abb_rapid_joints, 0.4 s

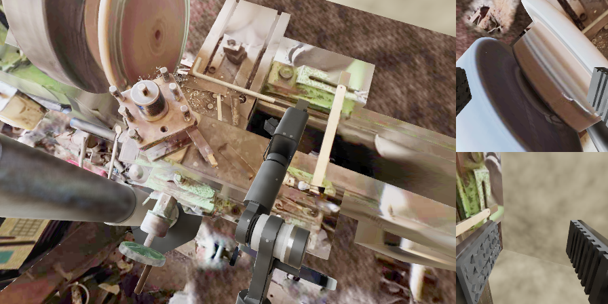R joints -56 57 45 -106 28 32 -75, 629 -143 297, 77 58 -27, 15 24 96, 46. L joints 124 -99 -63 -89 -24 -63 -152, 472 399 487, 2 1 -100, 2 -100 -1, 80. Camera 381 -296 771, 13 28 -95, 90 -43 0
T_ROB_R: MoveAbsJ [-55.8,56.6,44.8,-105.9,27.9,32.4,-75.5], vmax, fine, tool0;
T_ROB_R: g_MoveTo 46.3;
T_ROB_L: MoveAbsJ [124.2,-98.8,-63.0,-88.8,-24.0,-63.3,-151.7], vmax, fine, tool0;
T_ROB_L: g_MoveTo 80.0;

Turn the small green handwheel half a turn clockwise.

T_ROB_R: MoveAbsJ [-63.8,36.3,40.4,-106.6,16.8,-9.0,-86.2], vmax, fine, tool0;
T_ROB_R: g_MoveTo 45.4;
T_ROB_L: MoveAbsJ [124.2,-98.6,-62.8,-88.9,-23.8,-63.3,-151.4], vmax, fine, tool0;
